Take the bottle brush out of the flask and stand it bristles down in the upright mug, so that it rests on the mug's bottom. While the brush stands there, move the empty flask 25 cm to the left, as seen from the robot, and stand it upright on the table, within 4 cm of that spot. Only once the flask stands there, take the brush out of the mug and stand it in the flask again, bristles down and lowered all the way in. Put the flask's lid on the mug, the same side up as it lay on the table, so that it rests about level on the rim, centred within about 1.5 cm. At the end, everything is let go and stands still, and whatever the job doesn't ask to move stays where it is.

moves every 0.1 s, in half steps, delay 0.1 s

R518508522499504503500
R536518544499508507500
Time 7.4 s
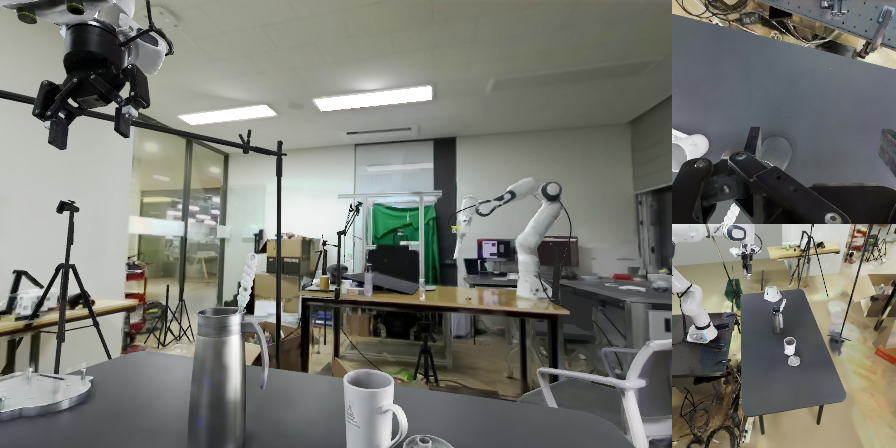C496 R418469357516596478402518506089e410400254

R541520551499510507500
R552522568500512509500
R556522579500512509500
R560522586500514509500
R549516574500510509500
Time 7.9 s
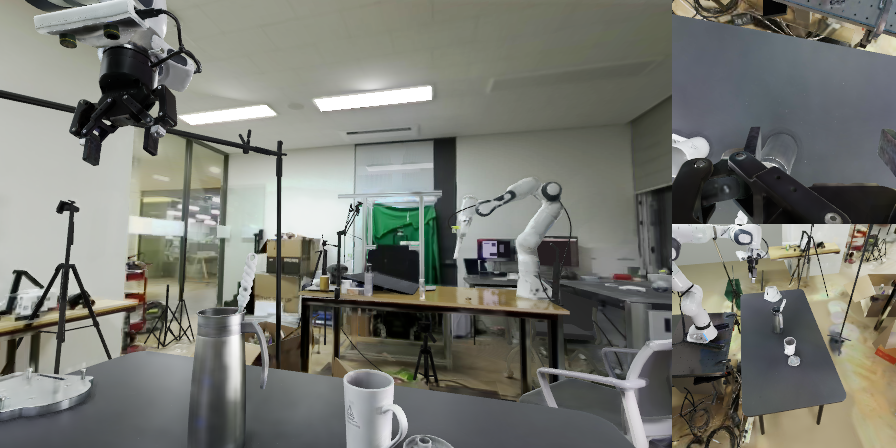C496 R425474364510597476402514512089e413400261

R550516576500510509500
R552516579502512508500
R557518585502512508500
R548514572502510508500
R550518576500512509500
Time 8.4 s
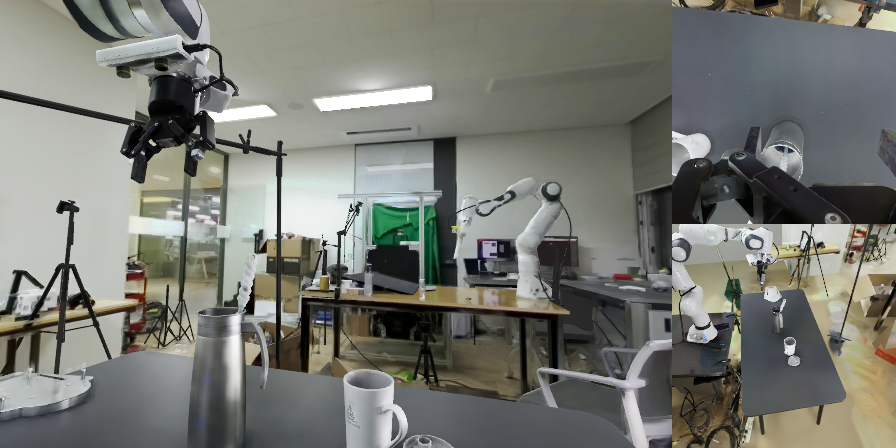C496 R434479375504597475402509520089e418400274

R552518579500512509500
R556520588501514511500
R545516576502512508500
R546518577501512511500
R547520579501514511500
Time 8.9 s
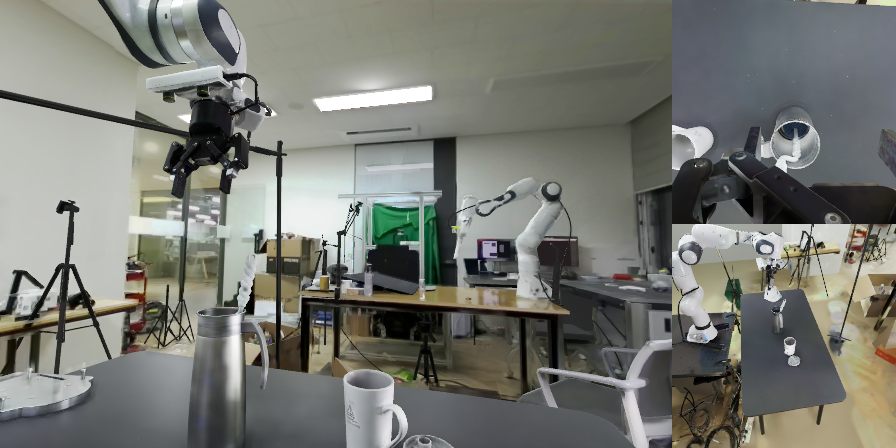C496 R444483386498597475404505526089e424403286

R552520586502516513500
R543514572501514511500
R546516573499514512500
R545516571497514513500
R545514571497514513500
